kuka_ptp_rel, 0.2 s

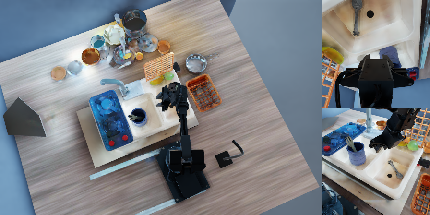R joints -23 -10 32 27 72 83, 239 -27 110, 15 43 -89, -91 41 5, 29. Camera -27 76 1131, 23 -9 -97, -41 -91 -1

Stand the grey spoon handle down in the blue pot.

PTP_REL {A1 0.62, A2 1.26, A3 -2.63, A4 -7.62, A5 -0.88, A6 7.13}
GRIP(29.9)
